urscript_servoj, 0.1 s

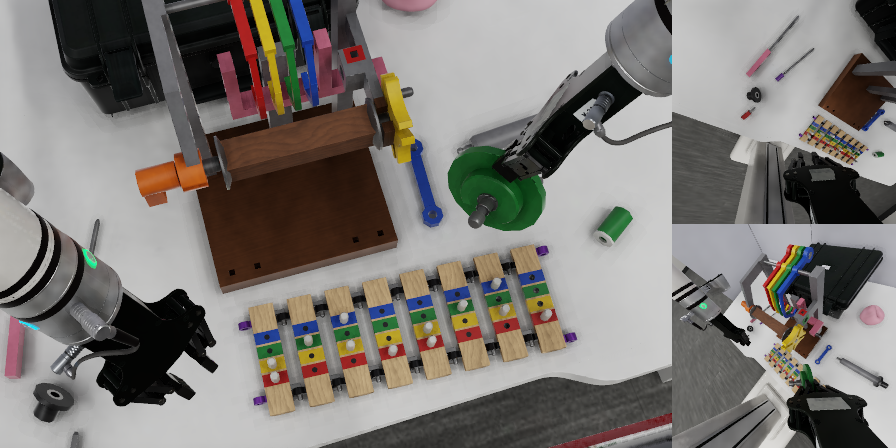R joints 36 89 -103 -87 74 88 -3, 329 -126 222, 1 42 -91, 64 -70 -32, 8. L joints -48 -87 132 69 91 76 117, 264 143 129, -24 -31 -92, 55 -83 13, 22. Camera 110 69 822, 32 -9 -94, -27 -96 0
servoj([0.6326, 1.5577, -1.7954, -1.5234, 1.2960, 1.5341, -0.0505]) # right
rq_move(223) # right
servoj([-0.8320, -1.5180, 2.3040, 1.2014, 1.5944, 1.3249, 2.0426]) # left
rq_move(164) # left

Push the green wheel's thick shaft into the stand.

servoj([0.6979, 1.5599, -1.8076, -1.5199, 1.2527, 1.5599, 0.0777]) # right
rq_move(255) # right
servoj([-0.8244, -1.5082, 2.3231, 1.2114, 1.6227, 1.3167, 2.1131]) # left
rq_move(162) # left
